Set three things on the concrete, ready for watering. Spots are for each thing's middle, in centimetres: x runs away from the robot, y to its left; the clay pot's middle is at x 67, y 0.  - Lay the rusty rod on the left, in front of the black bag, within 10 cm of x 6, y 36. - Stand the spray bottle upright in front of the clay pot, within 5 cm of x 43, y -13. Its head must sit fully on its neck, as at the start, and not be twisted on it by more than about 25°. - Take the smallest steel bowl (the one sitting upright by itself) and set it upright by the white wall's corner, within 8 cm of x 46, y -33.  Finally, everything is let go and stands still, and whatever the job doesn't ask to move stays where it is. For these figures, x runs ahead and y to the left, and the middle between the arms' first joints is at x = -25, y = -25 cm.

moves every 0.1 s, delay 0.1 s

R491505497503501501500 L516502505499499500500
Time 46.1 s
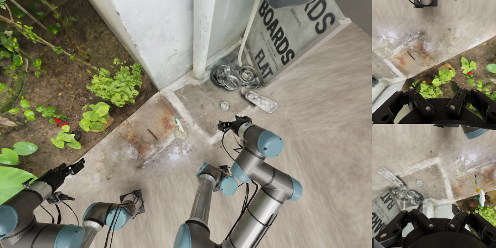C578 R555671293486587547404500471088 L362669239490587547403502477087

R483510493506503502500 L532504510
R469517488511505503495 L557507518497498500500
R458523483514507504495 L577510524496497500500
R448529479518508504492 L593512528495496500493
R441534476520509505490 L603512531495495500493
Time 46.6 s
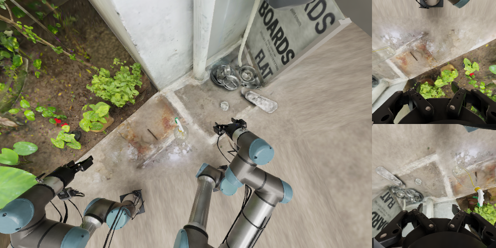C578 R551673291486584552404501473088 L371670242490588546403501475087

R437536474522510505492 L608513533494495500490
R434537472523510505493 L611513533494495500490
R435536472523510505493 L612514534494495499493
R437535472523510504495 L613514534494495499494
R438533473522510504493 L614514534494495499493
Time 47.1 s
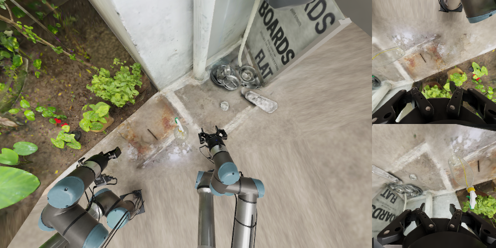C578 R530685284490569572401502484076 L405675254488591539405500470077

R440533473522510504493 L614514534494495499494
R439533472522510504492 L614515534494495500493
R437533471523510503493 L614515534494495500494
R437534472523510502494 L614515534494495499494
R437536472524510502494 L614515534494495499495
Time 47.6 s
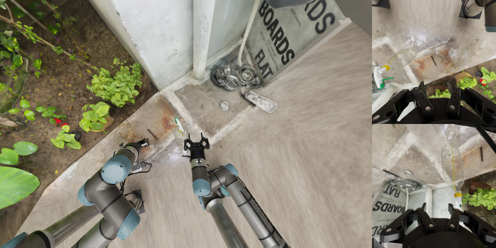C578 R512696277497551586400501495068 L439679265487594533406499465070

R442534477522509501495 L614515534494495499494
R447533481520508501495 L614516534494496499495
R458528487516506500500 L609515533495496499494
R467523494513505500500 L605515531495496499495
R478516497509503500500 L588513526496496499500
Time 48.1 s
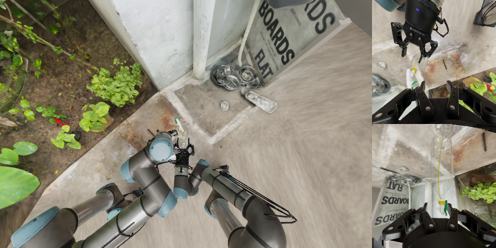C578 R495705271504532595400501504062 L473683275486596526408498461063

R487511499505502500500 L573511521496497499500
R493506500503501500500 L550508514497498500500
R496503500 L531505509
R498501500 L517503505
L509501502
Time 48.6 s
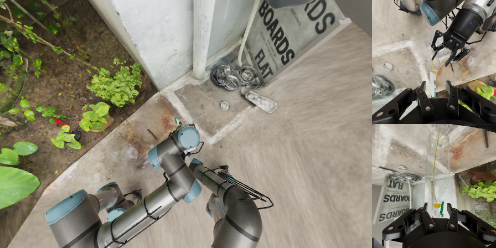C578 R491708271507526596400501507061 L493686281486596522409497458061

L504501501
L502500500
hold
hold
hold
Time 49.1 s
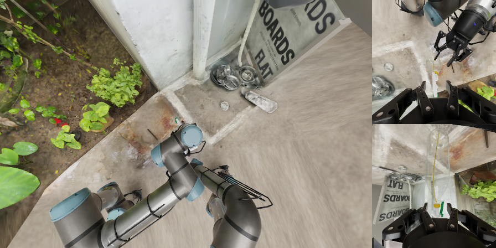C578 R491708271507526596400501507061 L494686282486597522409496458061

hold
L498513503
L496527507500499499500
L494539510
L492547512
L492546512
L493544511
L495532508500499500460
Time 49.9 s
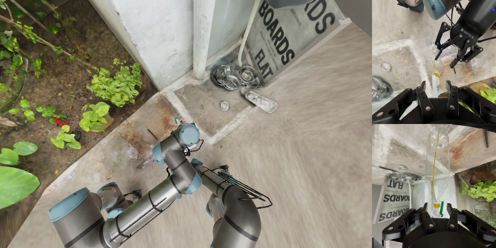C578 R491708271507526596400501507061 L493697284486597522410497457061

L497521505500500500460
L498512503500500500460
L499506502
L499503502500500500460
L499502501500500500465
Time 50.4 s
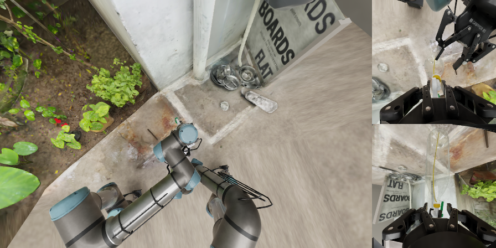C578 R491708271507526596400501507061 L492703286486597522410497457035

L499502501500500500476
L499502501500500500476
L499502501500500500476
L499502501
L499502501
L499502501
L499502501
L499495501
L499488501
L499479501
L499470501
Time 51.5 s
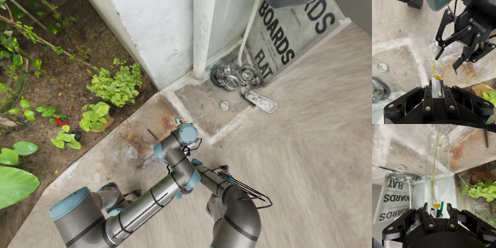C578 R491708271507526596400501507061 L492702286486597521410497457024

L499458501
L499449501
L499449500
L498453500
L498466500
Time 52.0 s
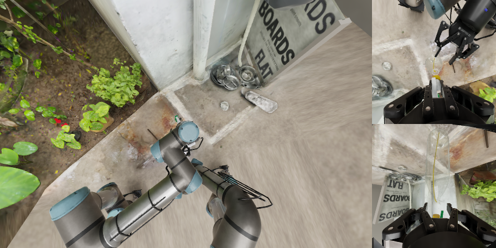C578 R491708271507526596400501507061 L492692286486597521410497457024

L499479501
L499488501
L499494501
L499497501
hold
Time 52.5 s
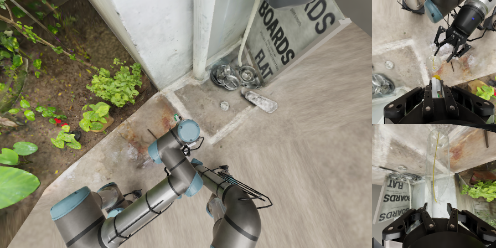C578 R491708271507526596400501507061 L492683286486597522410497457024

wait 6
R500504515
R501509530
R501512542
R502514550
R502514549
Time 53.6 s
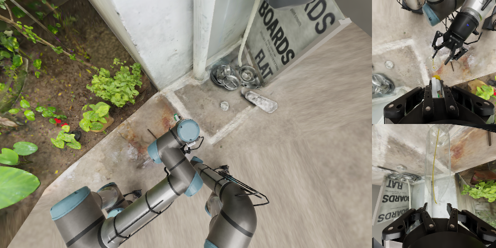C578 R491710276507526596400500507061 L492683286486597522410497457024

R503513546
R502509534500500500460
R502506522500500500460
R501504513500500500460
R500502506
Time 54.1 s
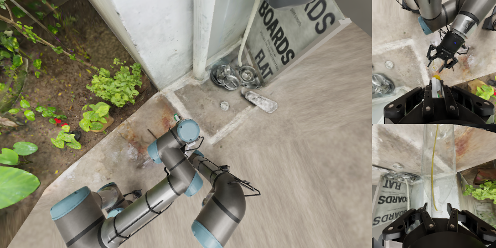C578 R492713288507526596400500507061 L492683286486597522410497457024

R500501503500500500460
R500501502500500500470
R500501501500500500476
R500501501500500500476
R500501501500500500476
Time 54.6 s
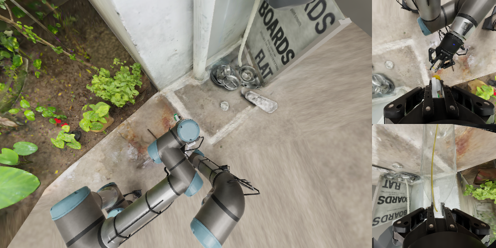C578 R492713289506526596400500507025 L492683286486597522410497457024

hold
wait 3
R500497500
R500494500
R500487500
R500481500
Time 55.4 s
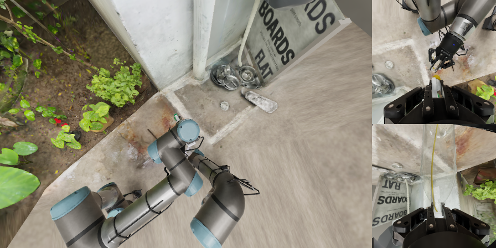C578 R492713289506526596400500507025 L492683286486597522410497457024

R500476500
R500474500
R500479500
R500485500
R500490500
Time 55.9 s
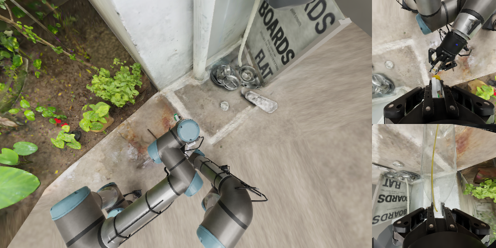C578 R492708289506526596400501506025 L492683286486597522410497457024

R500493500
R500494500
R500495500
R500496500
R500496500
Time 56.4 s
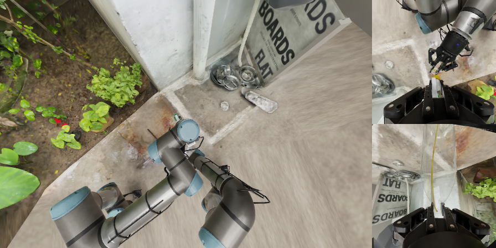C578 R492707289506526596400501507025 L492683286486597522410497457024

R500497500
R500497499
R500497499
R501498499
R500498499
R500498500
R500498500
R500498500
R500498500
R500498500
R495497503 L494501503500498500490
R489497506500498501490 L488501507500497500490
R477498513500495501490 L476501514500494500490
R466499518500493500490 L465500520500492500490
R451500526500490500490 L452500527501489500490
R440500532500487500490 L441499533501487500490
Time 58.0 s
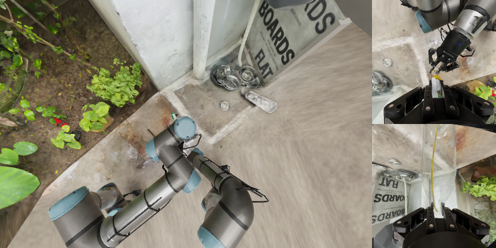C578 R487706292503526597400500503025 L487684289485597521412497454024

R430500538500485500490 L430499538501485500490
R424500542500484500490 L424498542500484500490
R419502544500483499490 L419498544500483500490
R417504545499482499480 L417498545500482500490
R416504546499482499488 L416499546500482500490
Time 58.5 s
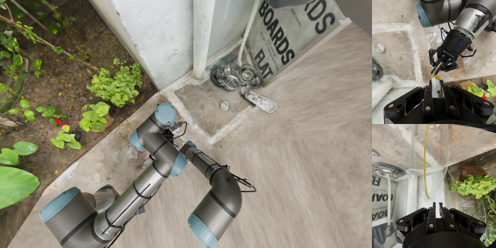C578 R466705303489525596401499489007 L467683300482597519420497441024

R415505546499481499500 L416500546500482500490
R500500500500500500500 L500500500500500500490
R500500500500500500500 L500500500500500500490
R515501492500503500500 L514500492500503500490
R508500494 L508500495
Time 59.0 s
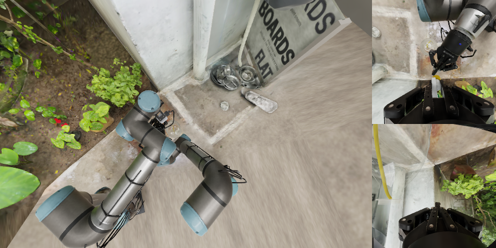C578 R452704311479525595402499478000 L453683308480597517426497433024

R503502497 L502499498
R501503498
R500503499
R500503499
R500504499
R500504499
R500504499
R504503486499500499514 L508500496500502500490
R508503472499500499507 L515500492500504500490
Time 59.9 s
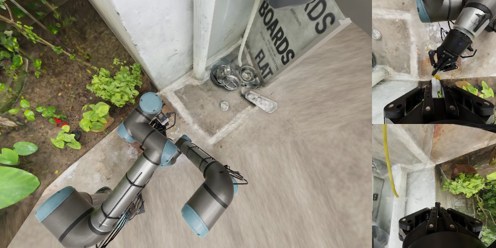C578 R454703310480524595402498479000 L455683307481597517426497433024

R514501452499500499519 L526499485500507500490
R519500437499500499519 L534499480500509500490
R527501428499502500522 L541499476500511500490
R534503423499504499526 L546499473500512500490
R545510432499509499534 L544500474500512500490
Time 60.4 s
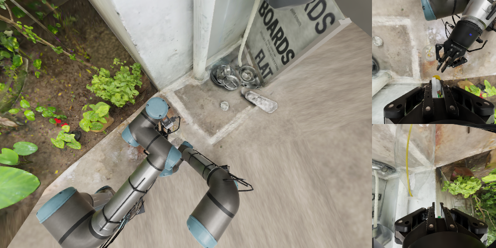C578 R457703298480525595402499480018 L461683303482597519422497438024

R553516442499514498532 L542500475500511500490
R552519460499516498528 L535500479500509500490
R548519475499517498526 L529500483500507500490
R534515486499513498512 L519500489500505500490
R522510493499508499509 L512500493500503500490
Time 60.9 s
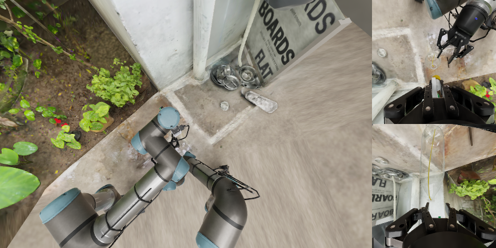C578 R472707281493525596400500493056 L474683296484597521415497448024

R512507497499504499500 L506500496
R506505498 L503500498
R503503499
R502503499
R501502500
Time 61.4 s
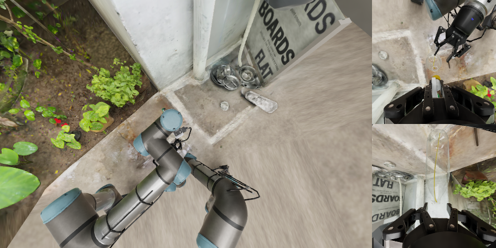C578 R476709279498526597400500498061 L476683294485597521414497449024

R501502500
R501502500
R500502500
R500502500
R500502500
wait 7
R499504514
R498508529
R498511541
R498513548
R499513547
R499512544
